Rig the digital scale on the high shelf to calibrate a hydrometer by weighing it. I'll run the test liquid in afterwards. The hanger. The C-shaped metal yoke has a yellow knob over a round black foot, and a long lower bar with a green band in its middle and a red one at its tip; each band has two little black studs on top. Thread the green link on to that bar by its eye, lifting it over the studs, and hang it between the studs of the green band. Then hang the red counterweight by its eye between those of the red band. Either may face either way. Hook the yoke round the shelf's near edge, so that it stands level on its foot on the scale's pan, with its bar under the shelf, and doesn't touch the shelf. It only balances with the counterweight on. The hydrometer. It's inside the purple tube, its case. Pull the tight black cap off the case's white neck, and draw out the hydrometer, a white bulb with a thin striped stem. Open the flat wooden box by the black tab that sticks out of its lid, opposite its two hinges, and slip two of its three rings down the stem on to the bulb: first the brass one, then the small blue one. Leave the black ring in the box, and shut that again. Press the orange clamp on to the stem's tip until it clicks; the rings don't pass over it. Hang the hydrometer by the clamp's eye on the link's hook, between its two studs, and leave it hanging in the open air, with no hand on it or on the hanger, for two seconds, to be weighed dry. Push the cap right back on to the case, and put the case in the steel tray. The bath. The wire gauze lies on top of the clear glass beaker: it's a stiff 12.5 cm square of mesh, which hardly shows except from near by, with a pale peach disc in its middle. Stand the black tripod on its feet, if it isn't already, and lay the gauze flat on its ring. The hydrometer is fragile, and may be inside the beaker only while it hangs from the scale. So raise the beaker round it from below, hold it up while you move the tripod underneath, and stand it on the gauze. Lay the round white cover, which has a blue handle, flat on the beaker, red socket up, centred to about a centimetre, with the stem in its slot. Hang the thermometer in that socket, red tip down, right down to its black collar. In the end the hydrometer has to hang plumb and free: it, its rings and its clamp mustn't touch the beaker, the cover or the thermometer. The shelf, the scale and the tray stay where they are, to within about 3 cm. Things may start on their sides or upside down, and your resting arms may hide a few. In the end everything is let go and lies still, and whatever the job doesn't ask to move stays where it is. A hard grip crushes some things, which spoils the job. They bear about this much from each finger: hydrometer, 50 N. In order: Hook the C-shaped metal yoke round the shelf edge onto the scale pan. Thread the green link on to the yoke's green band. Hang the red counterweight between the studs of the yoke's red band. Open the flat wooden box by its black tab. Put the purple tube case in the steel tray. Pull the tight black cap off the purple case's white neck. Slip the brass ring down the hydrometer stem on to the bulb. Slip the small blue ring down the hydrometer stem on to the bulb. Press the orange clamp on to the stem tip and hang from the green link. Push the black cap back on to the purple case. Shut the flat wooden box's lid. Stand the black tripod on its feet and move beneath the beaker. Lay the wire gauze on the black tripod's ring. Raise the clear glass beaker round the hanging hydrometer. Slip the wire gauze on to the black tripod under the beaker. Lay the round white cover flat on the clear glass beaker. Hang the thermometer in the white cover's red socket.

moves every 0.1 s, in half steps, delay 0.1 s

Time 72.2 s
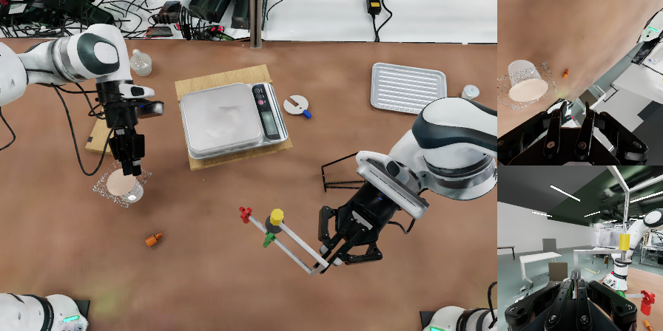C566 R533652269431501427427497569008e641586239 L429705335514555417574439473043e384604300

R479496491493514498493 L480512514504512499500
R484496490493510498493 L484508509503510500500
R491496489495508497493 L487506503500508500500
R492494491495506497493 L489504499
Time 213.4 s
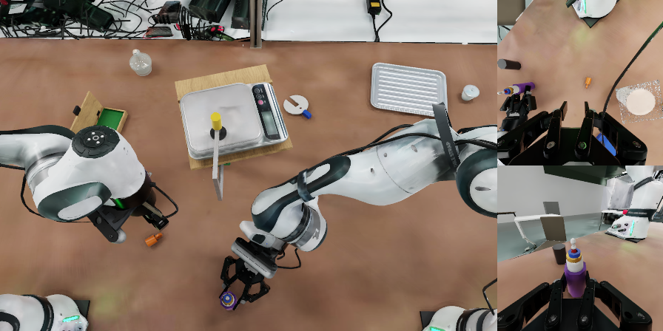C566 R489744261446540426420500560040e604629307 L445713308503600491425508566041e353589259

L479536513488530502500
L477538507488532502500
L473544502488532505500e452556607
L470550499487532506500e456560606
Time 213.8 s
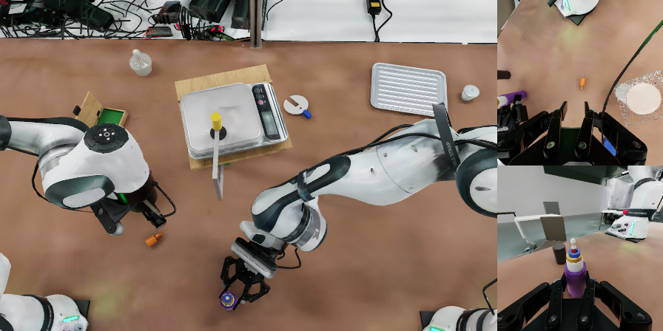C566 R489744261446540426420500560040e604629307 L442720311500599488433508574041e350592272

L475552492488524510500
L480550488491518511500
L484542490495514512500e502530558
L485534495500510513500e506526550
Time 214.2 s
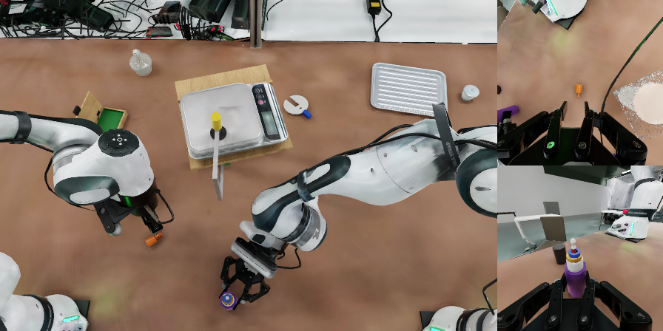C566 R489744261446540426420500560040e604629307 L438731309493598483442510581041e349598285

L489526496503504513500
L495518494501500510500
L496512495501500510500e485534544
L497504503501500507500e471542546
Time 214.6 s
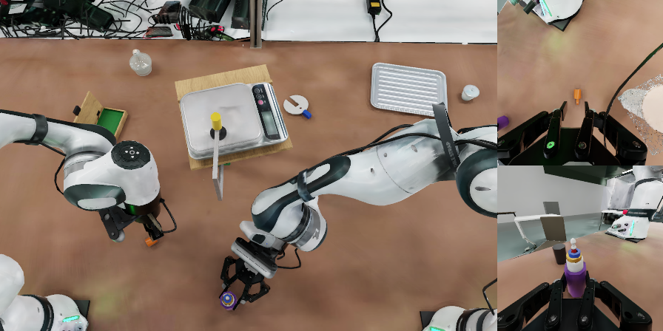C566 R489744261446540426420500560040e604629307 L436736307486598485444505583041e352600290

L498502501500498506500
L505500496498496504500
L502502496
L502502499501496504500e474538538
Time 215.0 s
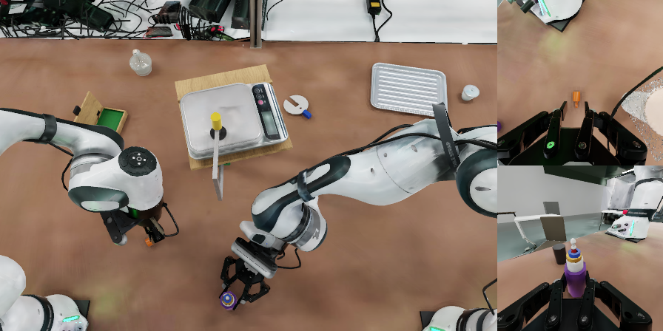C566 R489744261446540426420500560040e604629307 L435738307483597486444502583041e352603294

L500500500502496506500e474540538
L504498499
L507494499
L505494503
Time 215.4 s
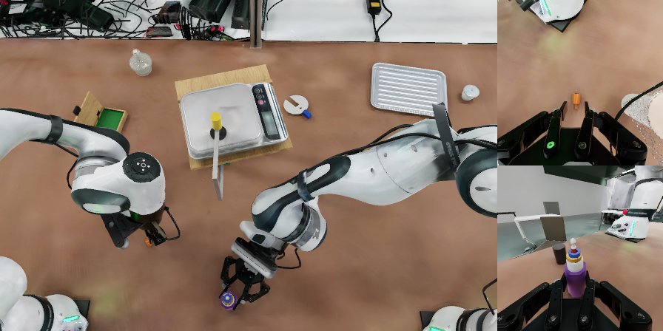C566 R489744261446540426420500560040e604629307 L434740306480597487443499582041e352605297

L504492507e468536527
L502492509e471532525
L505490506
L507490505
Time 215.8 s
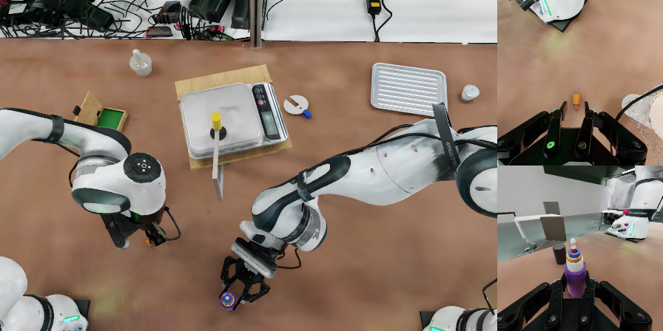C566 R489744261446540426420500560040e604629307 L434740306480597487443499582041e350607299

L505490506
L504490507
L504490507
L505490506
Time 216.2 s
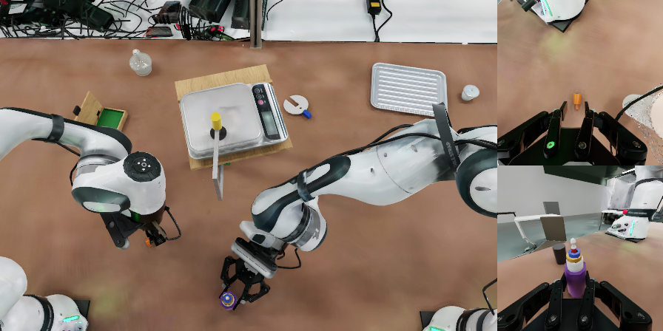C566 R489744261446540426420500560040e604629307 L434740306480597486442500582041e349608300

L505492503
L504494502
L501494502
L501496502
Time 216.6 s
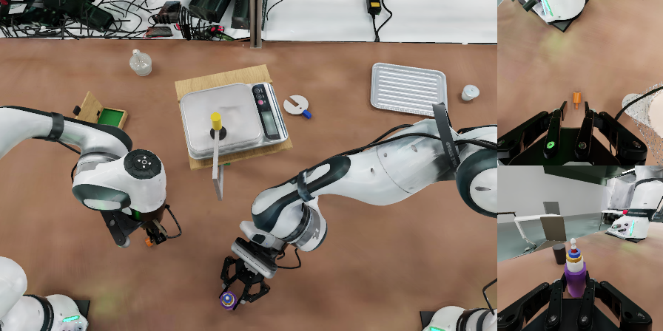C566 R489744261446540426420500560040e604629307 L435740306481597486442500581041e348610301

L501496502
L501496502
L501496502
L501496502
L501496502
L501496502
L503496500
L502496499
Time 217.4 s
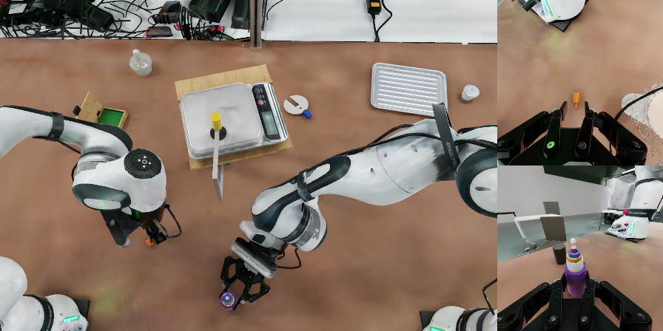C566 R489744261446540426420500560040e604629307 L435740306480597486442500581041e348610301

hold
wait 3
L497506500502500499500
L496514498502500496500
L492534494505500493500
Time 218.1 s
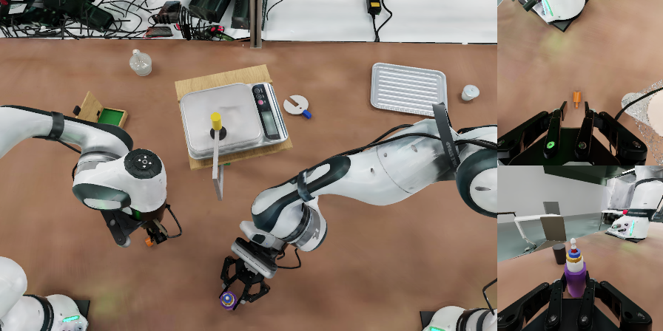C566 R489744261446540426420500560040e604629307 L435739306481597486442500582041e348610301

L490550488507500489500
L490550482504500489500e485514507
L489550478501500489500e488514508
L493542480499500490500
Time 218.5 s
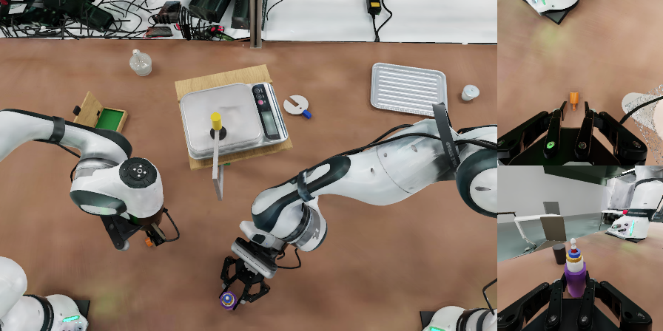C566 R489744261446540426420500560040e604629307 L434744307483598491443497582041e347611302

L499538483499500490500
L500532484498498491500
L501528486498500494500
L500528487
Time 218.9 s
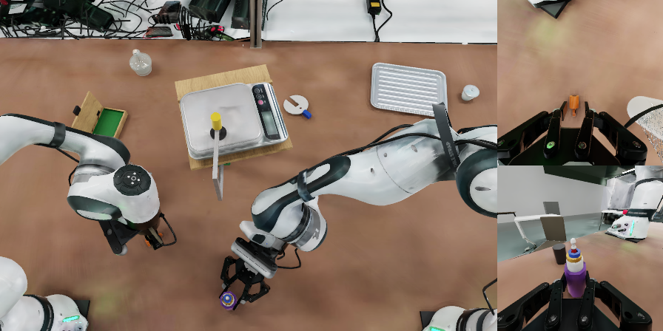C566 R489744261446540426420500560040e604629307 L433749306486599492443499582041e346613303

L500528487
L501522489
L501520489
L501518492
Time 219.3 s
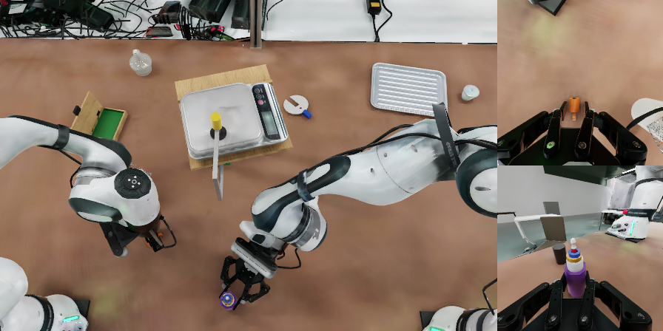C566 R489744261446540426420500560040e604629307 L432751305486599492443499582041e347614305

L502514493
L502512493
L503508495
L503508495
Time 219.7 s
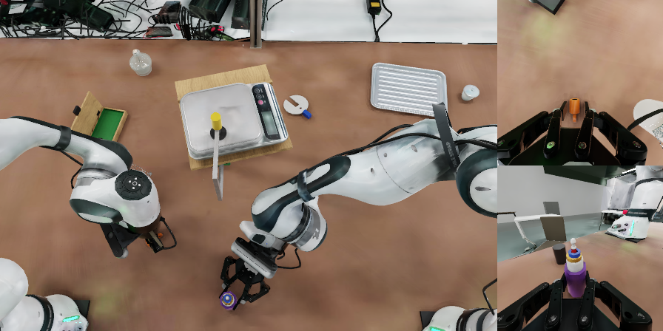C566 R489744261446540426420500560040e604629307 L432752305486599492443499582041e347614305

L502508496
L502508496
L502508496
L503506495
L503506495
L502506496
L499506496
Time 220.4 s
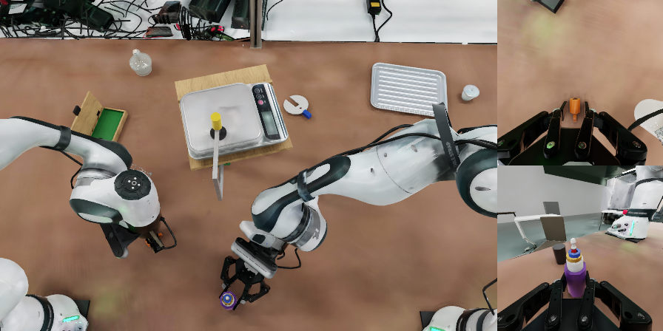C566 R489744261446540426420500560040e604629307 L433753305487599491443499582041e347614305

L499506496
L499504496
L499504496
L500504494
L500504494
L500504494
L499504496
L499504496
L497504497
L497504497
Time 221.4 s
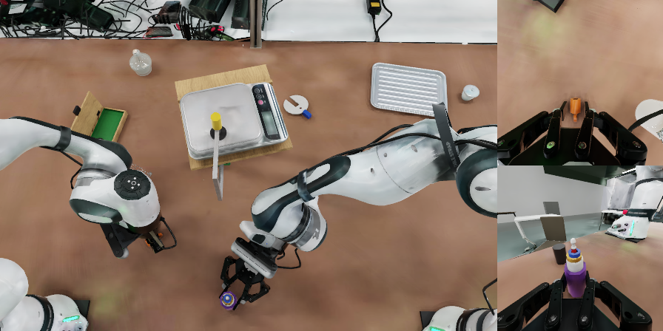C566 R489744261446540426420500560040e604629307 L433753305487599491443500582041e347614305

L497504497
L497502497
hold
hold
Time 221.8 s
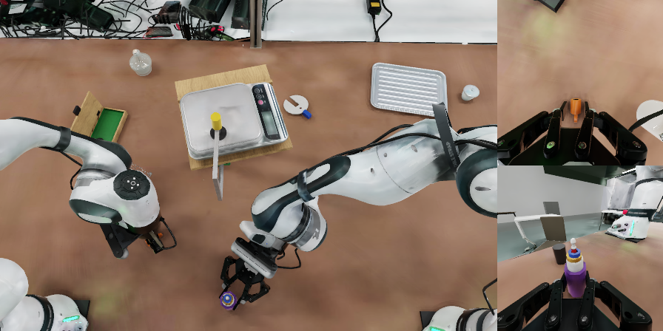C566 R489744261446540426420500560040e604629307 L433753304487599491443501582041e347614305

hold
L497502500502500499460
L497502500502500499460
L496502501503500500460
L494500502501500502476
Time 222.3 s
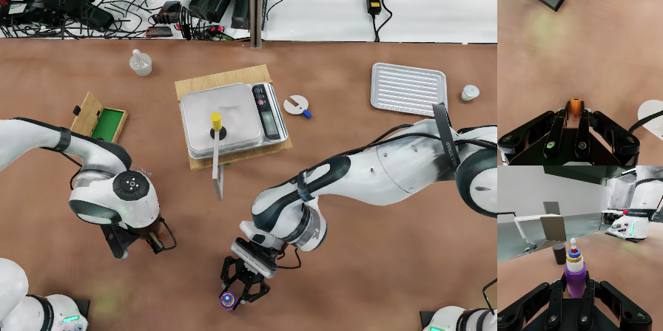C566 R489744261446540426420500560040e604629307 L433753304488599491443501582024e347614305

L494500502501500502479
L494500502501500502479
L494500502501500502479
L494500502
L494500502
L494500502
L494500502
L494500502
L494500502
L494500502
L494500502
L494500502
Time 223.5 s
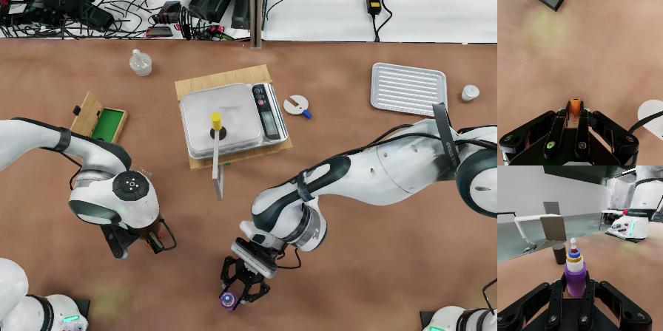C566 R489744261446540426420500560040e604629307 L433753304488599491443501582022e347614305

L495500504
L497500503
L497500503
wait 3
L497494500
L498488501
L507466496501498502490
L515442490
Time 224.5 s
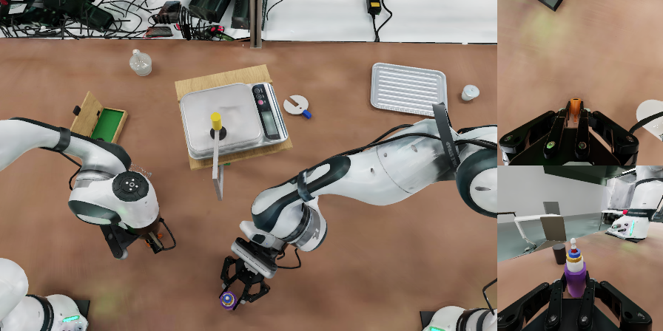C566 R489744261446540426420500560040e604629307 L433753304488599492443500582022e348613304

L528412487504490499490
L536394487509482498490
L537386494516472497490
L534386500520466496490
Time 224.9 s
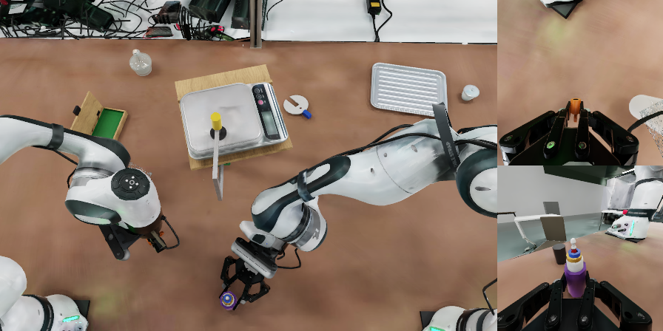C566 R489744261446540426420500560040e604629307 L437742303489599494438498579022e346609300

L534390500526464496490
L534392500527462495490
L536396496532464494490
L536398493533466496490
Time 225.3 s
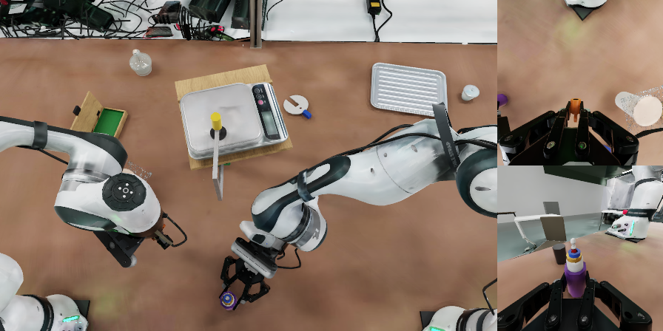C566 R489744261446540426420500560040e604629307 L443727304490599507426488566022e344604292

L538404489535468494490
L538408486537468494490
L541412486539470493490
L541414486539470493490
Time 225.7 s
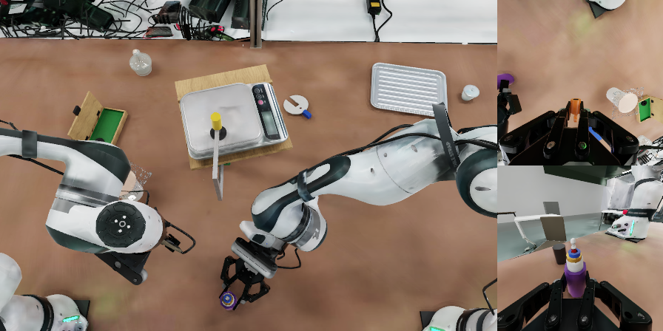C566 R489744261446540426420500560040e604629307 L448715301491597524416479550022e345600286

L544418486542472493490
L548420485542472493490
L553426481543474492490
L557430475543474492490
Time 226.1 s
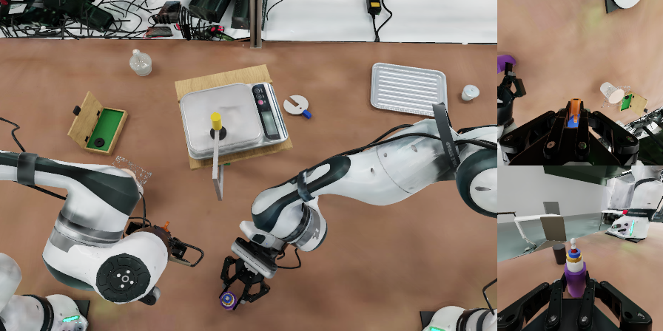C566 R489744261446540426420500560040e604629307 L452706298489590543410473534022e351595279

L561436469544474494490
L561440467546474492490
L564446464546476492490
L566450460548476491490
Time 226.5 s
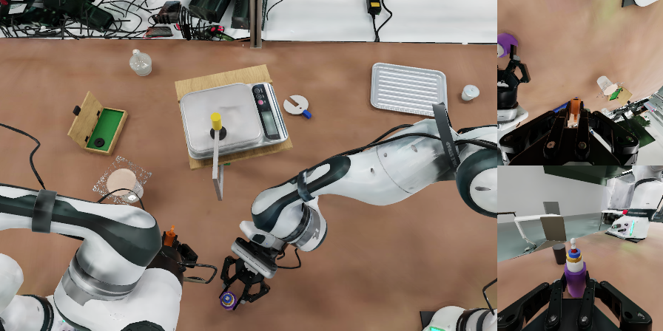C566 R489744261446540426420500560040e604629307 L459700294487578561406471517022e364589271

L567458456548476491490
L568462453546474489490
L569472449546474489490
L572478446546474489490
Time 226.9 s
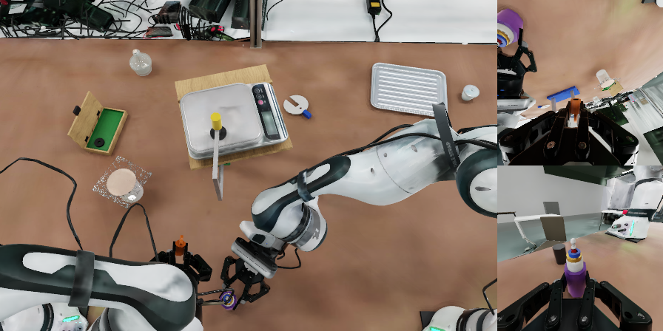C566 R489744261446540426420500560040e604629307 L466697288483563576404474500022e381587257

L573488443548476488490
L574496439548476488490
L576506435548474488490
L576514432546474487490
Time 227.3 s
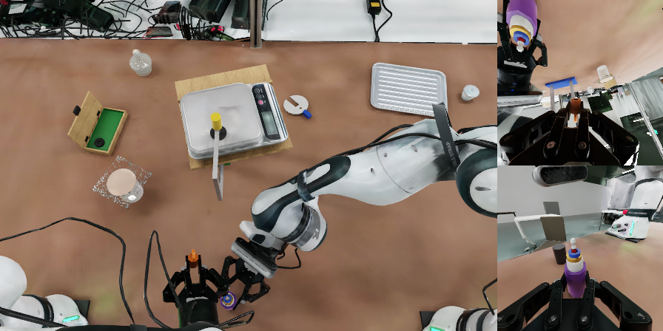C566 R489744261446540426420500560040e604629307 L473699282477545587403480485022e400591239

L578522431545474488490e634602386
L576526432542476488490e624612402
L564522443531480490490
L555524453522480489490
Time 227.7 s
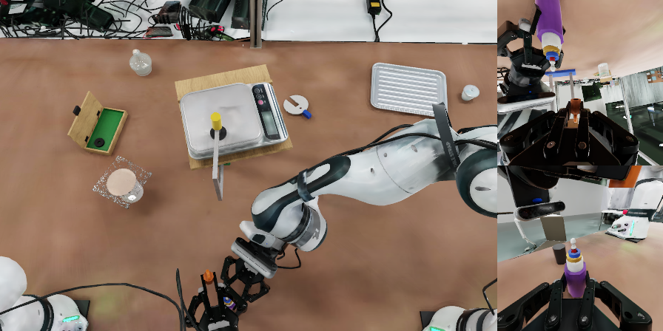C566 R489744261446540426420500560040e604629307 L481704274471527592404489473022e416602223

L545516464515482490490
L538508468512484490490
L531500471508486491490
L523498475503488492490
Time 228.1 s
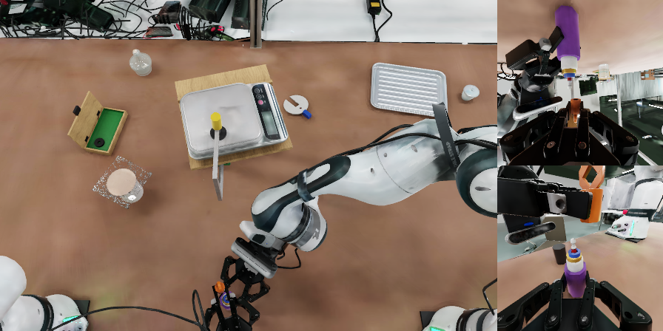C566 R489744261446540426420500560040e604629307 L487711270467515593406496467022e427616215

L517498477499490493490
L513498481498490494490
L511496482498490494490
L510490484496492493490
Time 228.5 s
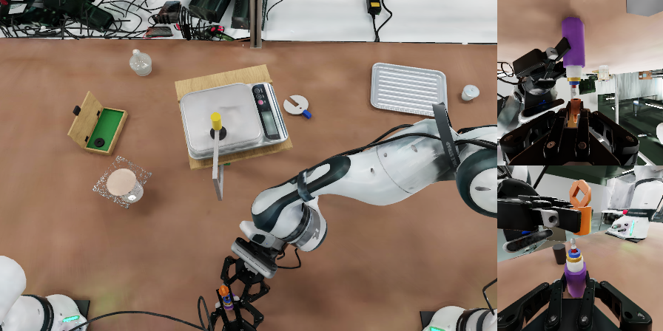C566 R489744261446540426420500560040e604629307 L489714268465512593406498465022e430621212

L510492484495492494490
L507494484495494494490
L507492484495494494490
L508490485495494494490
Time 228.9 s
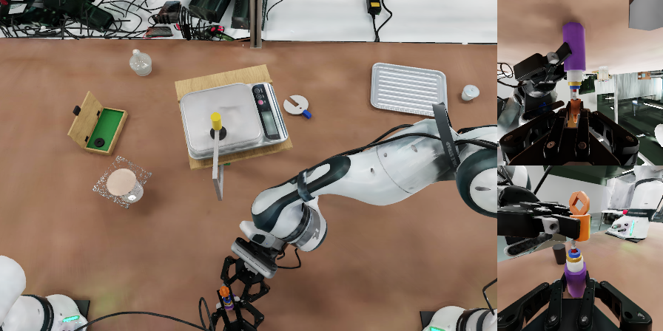C566 R489744261446540426420500560040e604629307 L489716268465511593406499465022e432623212

L508488485495494494490
L508486485495494494490
L508484485495494494490
L510482484493494495490
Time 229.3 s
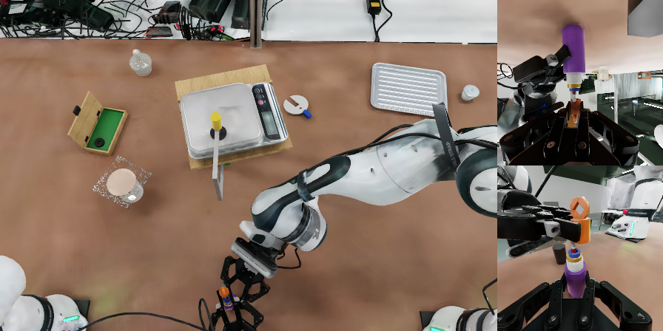C566 R489744261446540426420500560040e604629307 L489717268465511593406499465022e432624211

L510482484493494495490
L511482485492494494490
L510482487493494495490
L510482487493494495490
L508482485493494495490
L508482485493494495490
L508482485493494495490
L508482488493494495490
L503484492495496497490
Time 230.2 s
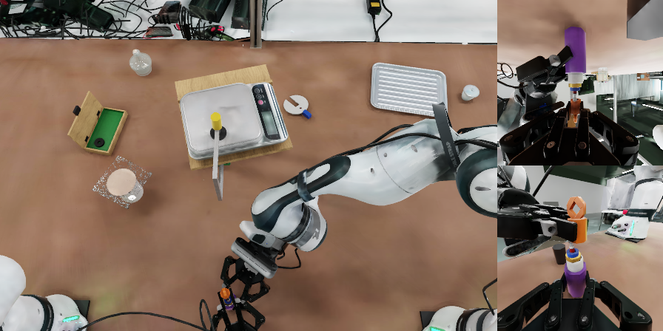C566 R489744261446540426420500560040e604629307 L490717267464513592407500463022e432624211

L499488496
L496490498
L493490498
L493490498
L493490498
L494490500
L494490500
L494492500
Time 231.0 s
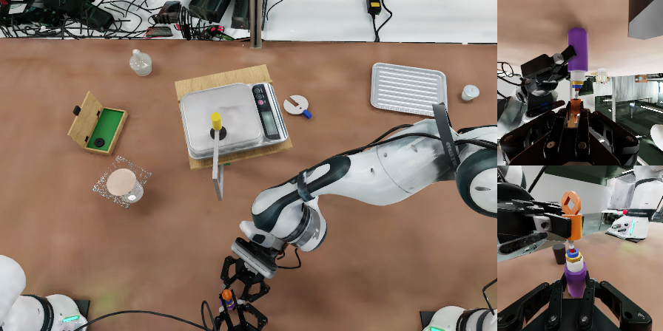C566 R489744261446540426420500560040e604629307 L491716266463514592407501462022e432624212

L494494500
L494498502
L494500502
L494502502
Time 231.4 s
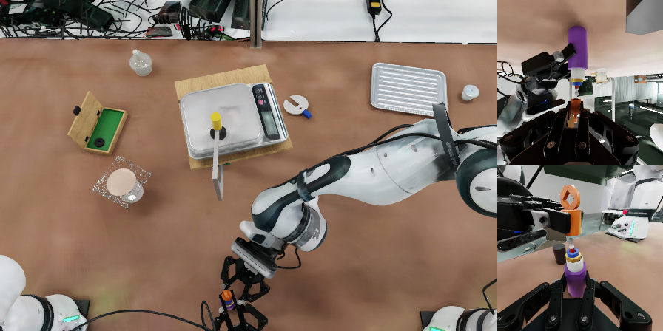C566 R489744261446540426420500560040e604629307 L491715266462515591408501462022e432623212

L497502503
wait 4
L500502500
L502504499
L503504495
L503506492
L505508490
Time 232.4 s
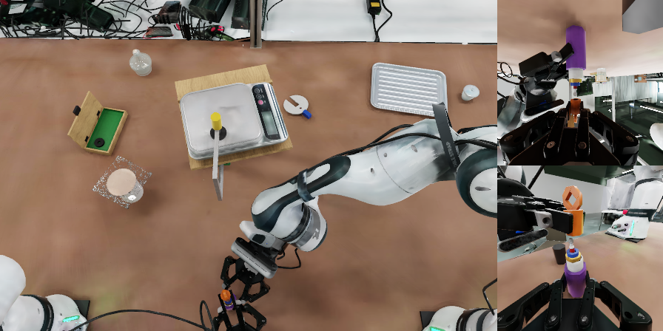C566 R489744261446540426420500560040e604629307 L490715266462515591408500462022e432622213

L506508492
L508506494
L506504495
L507504496
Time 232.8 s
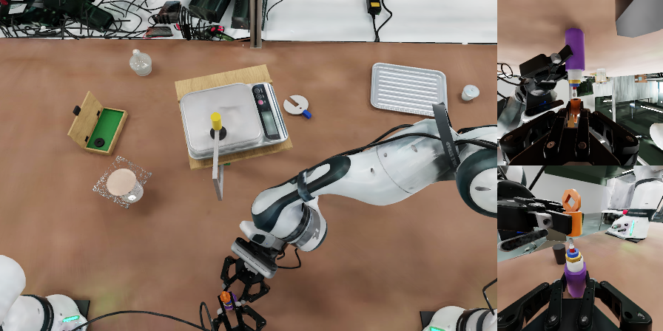C566 R489744261446540426420500560040e604629307 L490715265463515591407499462022e432622212

L507504496
L507504496
L507504496
L507504496
L507504496
L507504496
L507504496
L506504498
L504504499
hold
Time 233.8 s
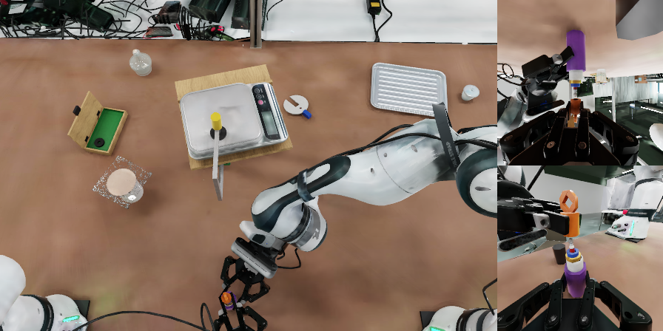C566 R489744261446540426420500560040e604629307 L490716264463516591407500462022e432623212

hold
hold
hold
hold
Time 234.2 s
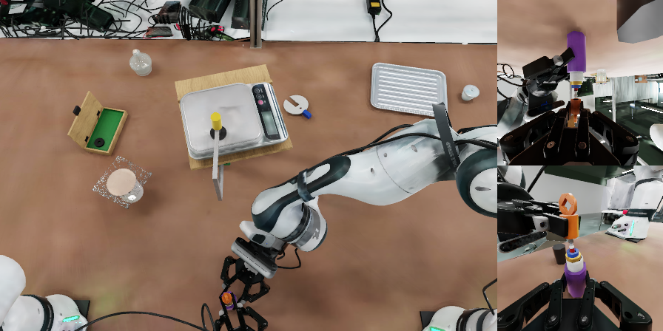C566 R489744261446540426420500560040e604629307 L491716264463515592407500462022e432624212

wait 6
L498500501
L500504500
L500506500
L500510500
L500512500
L502514499
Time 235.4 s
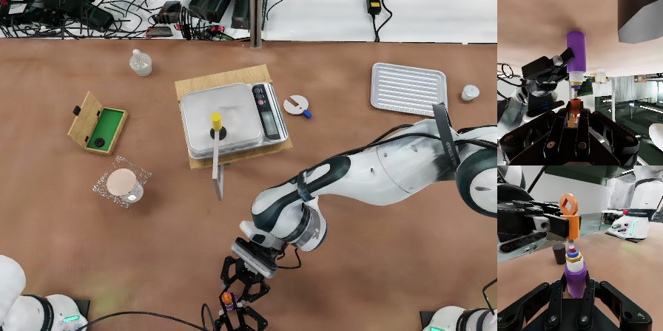C566 R489744261446540426420500560040e604629307 L491716264462515591408500462022e432624212

L503516500
L504514499
L504512499
L504510499
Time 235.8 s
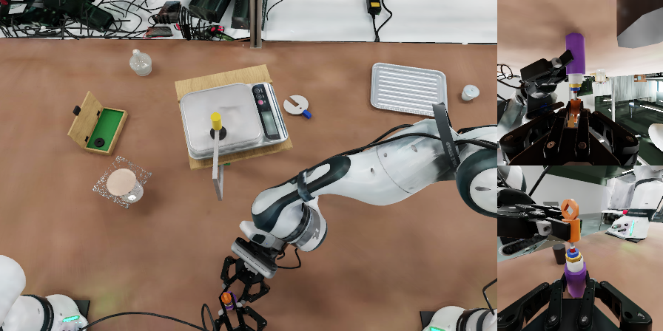C566 R489744261446540426420500560040e604629307 L490717264462514591408499462022e433625212

L504508499
L504508499
L503508500
L503508500
L503506500
L503506500
L503506500
L503506500
L503506500
L503506500
L500504500
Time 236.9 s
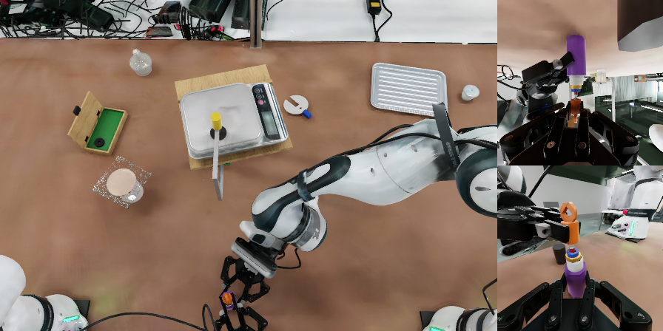C566 R489744261446540426420500560040e604629307 L491718264462514591408499462022e433625211

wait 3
L498502501
L498504501
L498510501
L498514501
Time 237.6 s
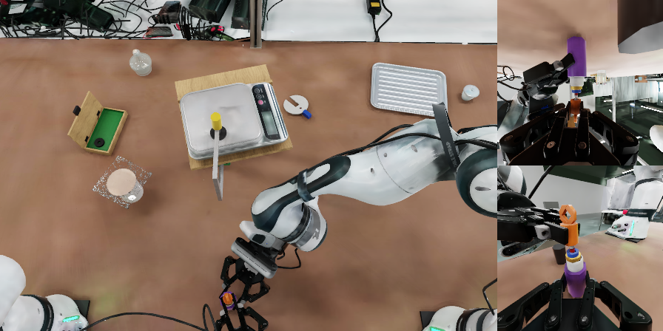C566 R489744261446540426420500560040e604629307 L491719264463515592407499462022e433626211

L496516501
L497518500
L497520500
L498520501
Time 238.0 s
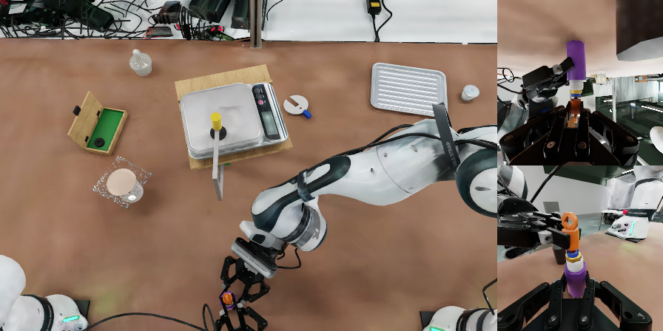C566 R489744261446540426420500560040e604629307 L491721264463515592407499462022e434627211

L500520500
L500524500
R497498497 L499524498
R497496497 L499524498
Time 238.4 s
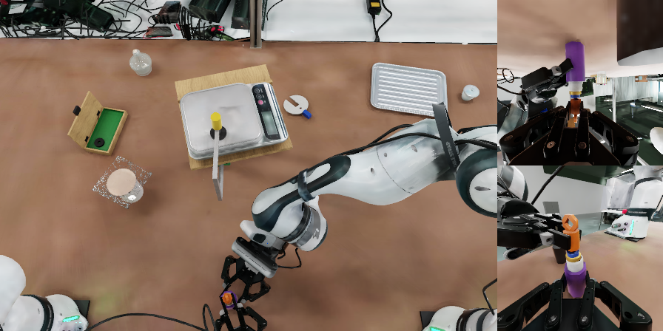C566 R490744261445540426420500560040e604629307 L491722265463514592407499463022e434627211

R497496497 L499522498
R497496497 L499522498
R497496497 L499520498
R497496497 L499516498
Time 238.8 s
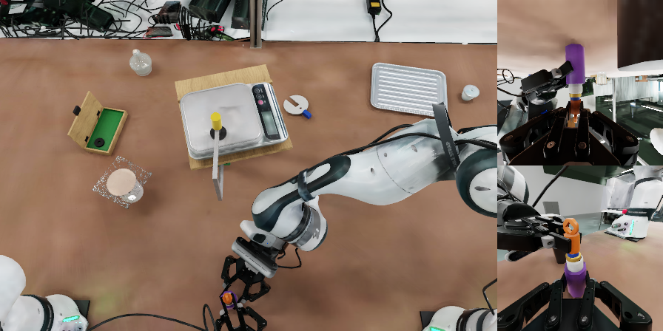C566 R490744261445540427420500560040e604629307 L491723265463514592407499463022e434628210

R497496497 L499514498
R497496497 L499514498
R497496497 L499514498
R497496497 L499514498
R497496497 L499514498
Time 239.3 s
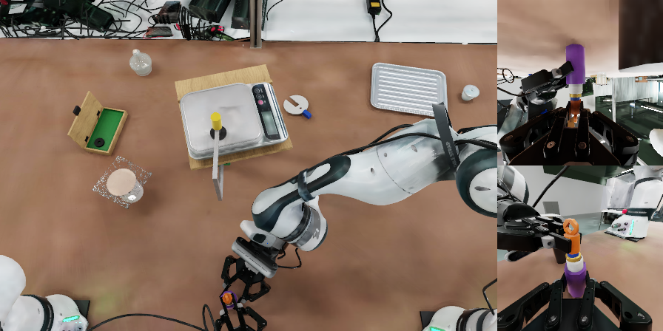C566 R490744261445540427420500560040e604629307 L491723265463514592407500462022e434628210

R497496497 L499514498
R497496497 L499514498
R497496497 L499514498
R497496497 L499514498
R497496497 L499512498
R497496497 L500512500
R497496497 L500512500
R497496497 L500510500
R496496498 L500508500
R497496500 L498502501
R497496500 L498496501
R497496500 L498488501
R497496500 L498480501
L497470503
